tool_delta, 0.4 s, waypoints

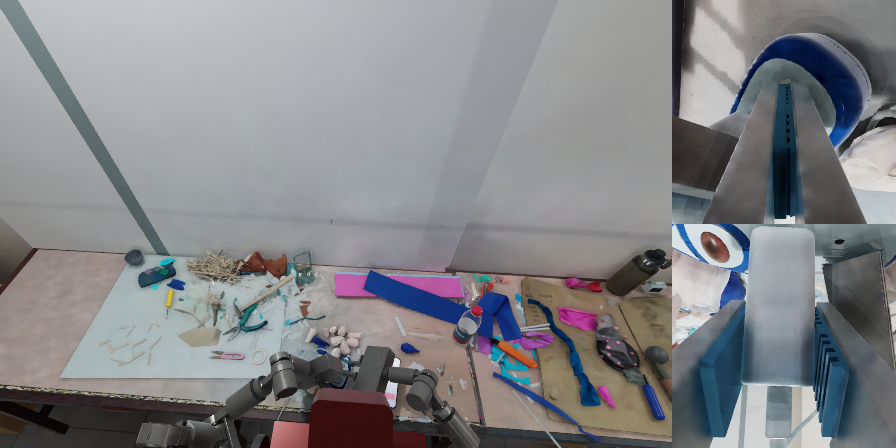R 21 1130 402, -76 58 31, -37 0 -93, 23. L -1 1156 374, 50 86 11, -84 51 -17, 0. Camera 1205, 0 74 67, 100 0 0

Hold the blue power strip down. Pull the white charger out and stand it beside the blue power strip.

R484501491500499500489 L501503501499500500500
